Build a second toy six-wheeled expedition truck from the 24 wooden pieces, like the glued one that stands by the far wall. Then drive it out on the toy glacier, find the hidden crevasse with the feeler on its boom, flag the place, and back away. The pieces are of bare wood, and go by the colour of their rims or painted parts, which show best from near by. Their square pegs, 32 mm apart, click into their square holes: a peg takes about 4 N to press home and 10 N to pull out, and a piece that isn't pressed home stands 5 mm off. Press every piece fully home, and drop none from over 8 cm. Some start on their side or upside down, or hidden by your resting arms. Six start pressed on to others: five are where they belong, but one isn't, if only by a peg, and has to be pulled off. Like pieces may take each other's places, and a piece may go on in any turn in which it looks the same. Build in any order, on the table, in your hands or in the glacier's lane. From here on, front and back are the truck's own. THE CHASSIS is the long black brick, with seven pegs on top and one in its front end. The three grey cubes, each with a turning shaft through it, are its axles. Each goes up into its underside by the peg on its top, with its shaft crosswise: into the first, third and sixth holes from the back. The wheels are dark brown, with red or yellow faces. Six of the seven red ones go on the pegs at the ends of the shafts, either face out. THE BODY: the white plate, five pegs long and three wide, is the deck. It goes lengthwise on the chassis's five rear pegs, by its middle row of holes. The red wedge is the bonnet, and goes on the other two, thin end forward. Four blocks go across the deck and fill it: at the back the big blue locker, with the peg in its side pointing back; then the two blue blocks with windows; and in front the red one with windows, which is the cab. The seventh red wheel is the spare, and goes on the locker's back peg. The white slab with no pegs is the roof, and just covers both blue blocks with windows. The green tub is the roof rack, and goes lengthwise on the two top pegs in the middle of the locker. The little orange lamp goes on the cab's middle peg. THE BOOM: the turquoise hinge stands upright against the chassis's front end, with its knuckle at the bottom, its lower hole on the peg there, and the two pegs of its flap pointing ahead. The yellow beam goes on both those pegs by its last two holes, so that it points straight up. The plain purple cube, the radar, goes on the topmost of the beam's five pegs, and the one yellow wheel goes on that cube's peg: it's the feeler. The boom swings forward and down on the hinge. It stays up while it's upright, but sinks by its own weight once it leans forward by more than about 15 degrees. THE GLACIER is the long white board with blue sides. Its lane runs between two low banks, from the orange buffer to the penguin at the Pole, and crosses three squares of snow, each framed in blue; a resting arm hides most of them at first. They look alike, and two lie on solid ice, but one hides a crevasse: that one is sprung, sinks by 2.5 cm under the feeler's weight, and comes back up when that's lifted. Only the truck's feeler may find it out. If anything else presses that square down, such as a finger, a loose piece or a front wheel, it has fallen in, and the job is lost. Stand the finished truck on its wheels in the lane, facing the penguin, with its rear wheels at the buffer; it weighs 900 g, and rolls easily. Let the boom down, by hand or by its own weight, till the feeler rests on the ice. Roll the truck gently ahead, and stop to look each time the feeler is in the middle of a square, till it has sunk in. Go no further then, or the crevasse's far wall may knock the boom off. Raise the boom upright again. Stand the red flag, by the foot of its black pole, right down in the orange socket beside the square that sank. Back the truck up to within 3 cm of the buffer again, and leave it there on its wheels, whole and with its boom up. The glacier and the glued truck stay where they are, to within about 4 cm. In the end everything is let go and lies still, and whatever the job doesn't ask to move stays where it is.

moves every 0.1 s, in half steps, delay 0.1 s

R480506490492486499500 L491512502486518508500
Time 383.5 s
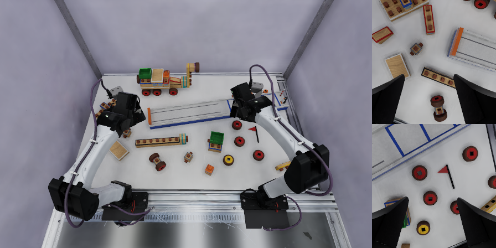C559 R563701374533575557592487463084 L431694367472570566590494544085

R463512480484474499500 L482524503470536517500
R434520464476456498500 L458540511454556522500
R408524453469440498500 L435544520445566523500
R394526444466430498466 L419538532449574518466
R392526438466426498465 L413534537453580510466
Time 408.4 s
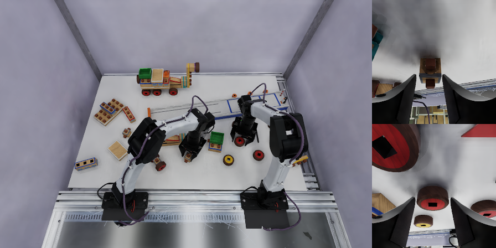C559 R560743361500600499593499462060 L495740339491598485587500450044

R500496503502500499460 L503500500500500500460
R500498503502500499460 L501500502500500500469
R501496502502500499460 L501500502500500500471
R502496503502500499460 L501500502500500500471
R502498503 L501500502500500500471
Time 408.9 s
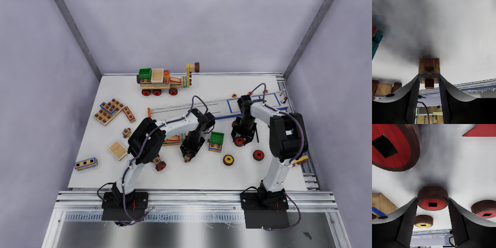C559 R560743361500600499593499463051 L495740339491599485587500450031

R502498503
R502496503
R502498503
R502498503
R502498503
R502498503
R502498503
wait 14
R493472488493496508490 L495476496
R486446471485492514490 L491450494
R465416459477482539490 L494408502513504490490
R444396447469474563490 L494374509529506479490
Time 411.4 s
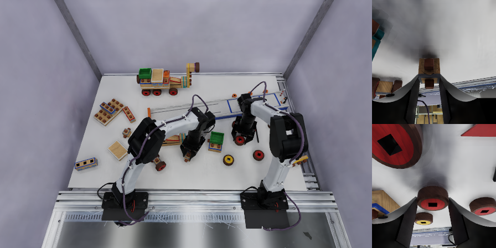C559 R560739362499600498593500464051 L495737339491598485587500450031

R431388447470472584490 L489344516549512469490
R425386449470472597490 L483328520565518464490
R421388457476476605490 L468342521577524470490
R418386466481480609490 L462368526585524477490
R421392484487490610490 L465390543594522485490
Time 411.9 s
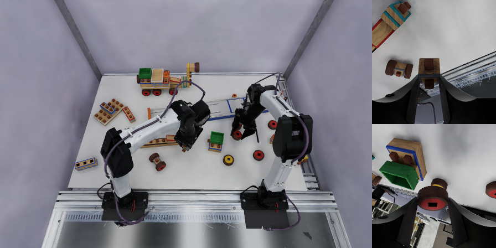C559 R551720360459590488589538476051 L492708340510598515583500444031

R423394497488498608490 L474396559600518488490
R429412505489506596490 L494404572604514493490
R434428512489510583490 L507408580605508497490
R438464501486508558490 L531424582600500501490
R443494490481504539490 L545438581594494503490
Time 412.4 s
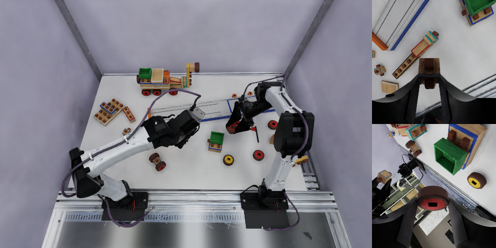C559 R541707361422561487563574477051 L488691345520577561575528440031

R456506488482502526490 L566460576584488503490
R465510486483502520490 L581478569577484503490
R474504489483504517490 L601518559568482504490
R480502490483504517490 L611552549559482506490
R482500489483504517490 L612586537546484505490
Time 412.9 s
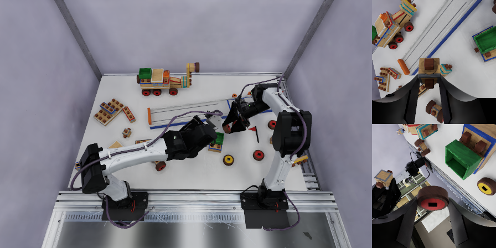C559 R537706361418556486558578476051 L502692354515547587571555457031

R483500487483504517490 L609604529538486504490
R484500489486504515490 L591600522527488503490
R488496494490502513490 L577588517521490502490
R490492497496502508490 L570526513517492493490
R493492500 L570472513516494485490
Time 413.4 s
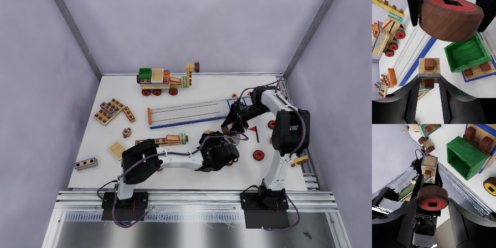C559 R535707360415550484552580470051 L519719357507539592562571466031

R497496500 L550448510514494482490
L528452507514494485490
L502478503511494494490
L492494503509494498490
L494496502507494500490
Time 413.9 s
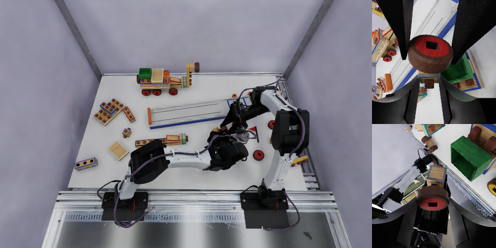C559 R534707360414548484551580469051 L527714358509535593566568468031

L494496502507496500490
L496496501506496498490
hold
hold
L498504501
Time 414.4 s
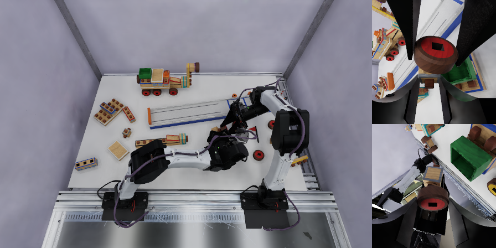C559 R534707360414548484551580469051 L527713358508532594567568472031

L498504501
hold
hold
hold
R501496504503498500490
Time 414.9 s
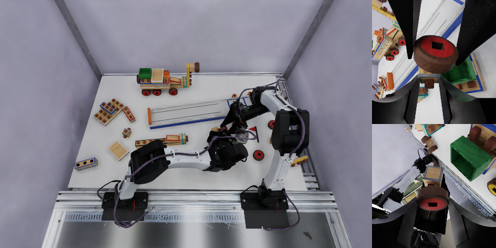C559 R534707360414548484551580469051 L526713358507531595568568472031

R498496507506496501490
R496500508506496501490
R492504509506496501490
R492508509507496500490 L509492498501502494490
R490514510507494500490 L516482498502502489490
R490508510506496501490 L518486497500504490490
R487502510 L518490494498504491490
